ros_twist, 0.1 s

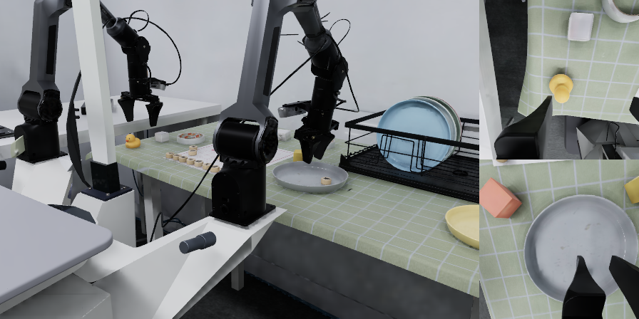R 356 -260 64, 6 17 -98, 97 -24 2, 38. L 324 301 91, 0 0 -100, -4 -100 0, 99. Camera -567 -676 372, 79 54 -30, 57 -82 0

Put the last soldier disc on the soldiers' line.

right_twist: {linear: {x: 0.012, y: -0.079, z: -0.007}, angular: {x: 0.06, y: -0.06, z: 0.09}}
right_gripper: {position: 0.038}
left_twist: {linear: {x: 0.000, y: 0.000, z: 0.000}, angular: {x: 0.00, y: 0.00, z: 0.00}}
left_gripper: {position: 0.099}
